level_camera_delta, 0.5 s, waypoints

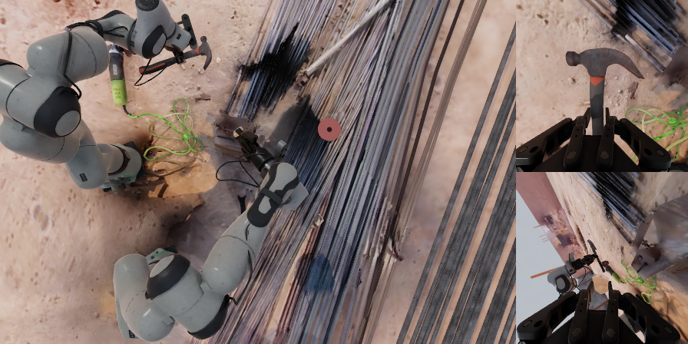R -66 1091 221, -63 31 71, -12 87 -48, 32. L -308 1172 562, 4 100 -2, 31 -3 -95, 34. Camera 1305, 1 100 7, 100 -1 0

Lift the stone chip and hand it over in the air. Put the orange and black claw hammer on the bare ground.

R399481585505538548468 L460530673501489505466
